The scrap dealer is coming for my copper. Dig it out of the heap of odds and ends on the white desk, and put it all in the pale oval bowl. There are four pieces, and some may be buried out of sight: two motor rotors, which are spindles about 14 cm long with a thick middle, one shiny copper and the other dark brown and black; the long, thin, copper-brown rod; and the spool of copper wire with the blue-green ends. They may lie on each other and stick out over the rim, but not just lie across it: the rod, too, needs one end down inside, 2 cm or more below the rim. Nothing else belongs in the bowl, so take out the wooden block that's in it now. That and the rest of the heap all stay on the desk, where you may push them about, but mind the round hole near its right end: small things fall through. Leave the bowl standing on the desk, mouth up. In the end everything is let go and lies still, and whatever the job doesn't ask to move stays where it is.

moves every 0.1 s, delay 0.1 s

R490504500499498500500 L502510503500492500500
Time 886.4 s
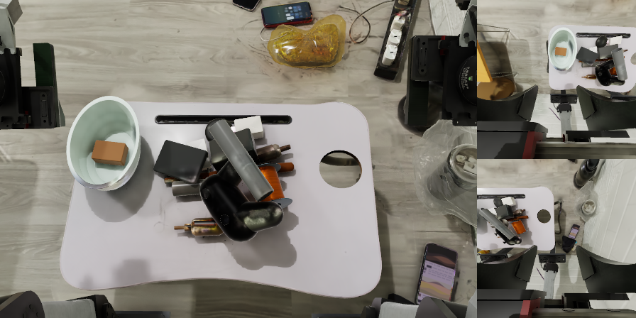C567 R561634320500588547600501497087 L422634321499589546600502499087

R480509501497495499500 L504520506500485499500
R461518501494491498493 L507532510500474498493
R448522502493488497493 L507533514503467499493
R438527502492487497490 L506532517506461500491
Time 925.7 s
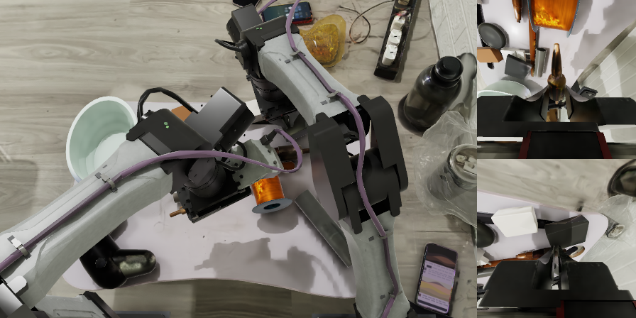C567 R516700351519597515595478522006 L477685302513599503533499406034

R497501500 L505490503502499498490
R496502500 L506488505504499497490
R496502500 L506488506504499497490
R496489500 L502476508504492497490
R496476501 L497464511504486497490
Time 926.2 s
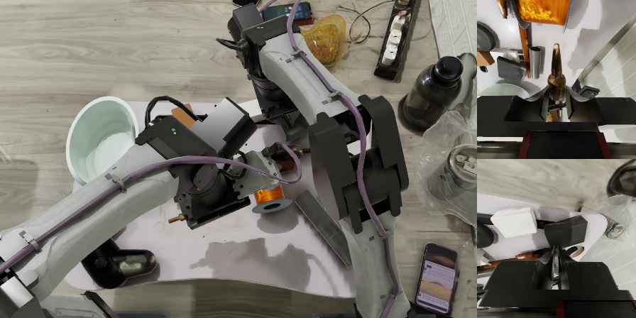C567 R516699352519597516595478522006 L477684302513599503533498406034

R503457497497501501500 L484454517504475498490
R512447488494502502500 L469452520503466499490
R534454470491503503500 L452464524501460501490
R554461456489504505500 L443475526501458502490
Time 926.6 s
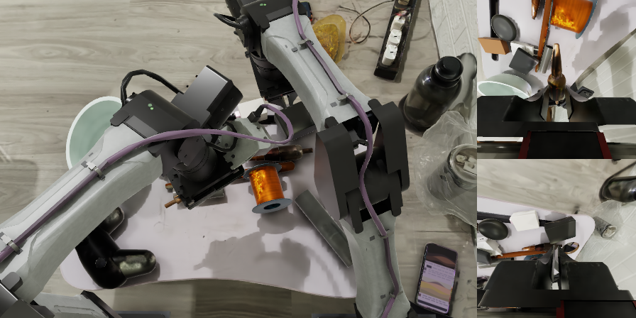C567 R517684356517596521596479520006 L472673310516598510556499417034

R565469445489504507500 L437486530501458503490
R565474444490503508500 L436492534502459503490
R560481446491501509500 L437495538503459503490
R556486449491499510500 L438499541502460503490
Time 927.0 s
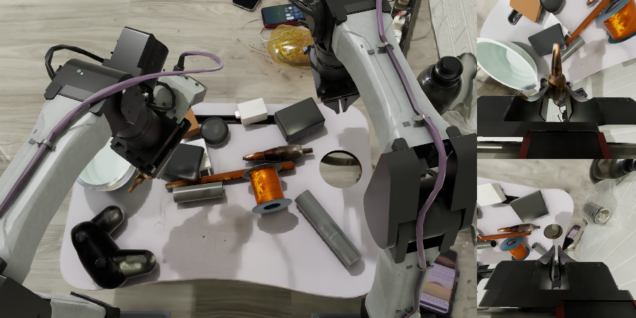C567 R542673342515598517598483511006 L452672320511598515585498448034

R555487450491498510500 L440501543502461503490
R554486450491498511500 L442500545504461503490
R549486451492497511500 L451498540505467503490
R544487452492496512500 L460496534506472503490
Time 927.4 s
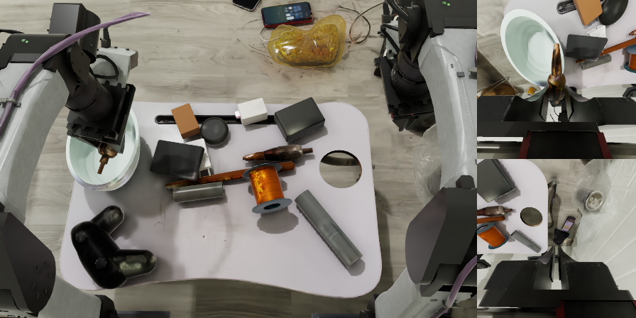C567 R566667331511598514599488506006 L434675331504599515598498483034

R530491459492495511500 L475494523505481503490
R518494467492495511500 L486493515505488503490
R502497478494494510500 L493493510504493504490
R492498487496494509500 L494493509504494504490
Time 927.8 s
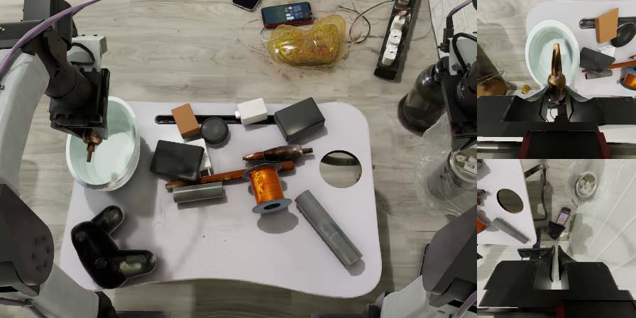C567 R579664321507599509599492507006 L429675335502599516600498495034

R487498493497496508500 L493493509504495504490
R487498494498497507500 L493493509504495504490
R487497494498498507500 L495494508504496503490
R487497494498499507500 L496496506503497502490
